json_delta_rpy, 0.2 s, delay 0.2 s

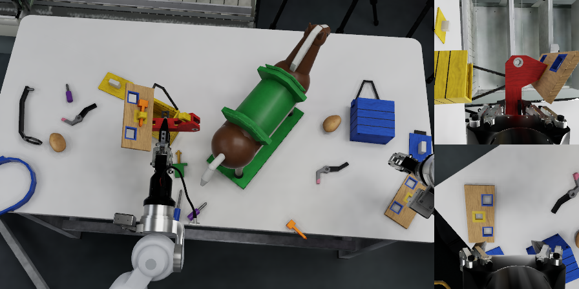R 495 -479 106, 29 -11 -95, 52 85 6, 79. L 565 91 185, 100 0 9, -9 -3 100, 26. Camera 184 -41 1081, 35 1 -94, 4 -100 0

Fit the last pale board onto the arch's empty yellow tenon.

{"right": {"position": {"x": 0.5, "y": 0.2, "z": 0.6}, "rotation": {"roll": 0.2, "pitch": 0.0, "yaw": 0.1}, "grip": 0.90}, "left": {"grip": 0.00}}
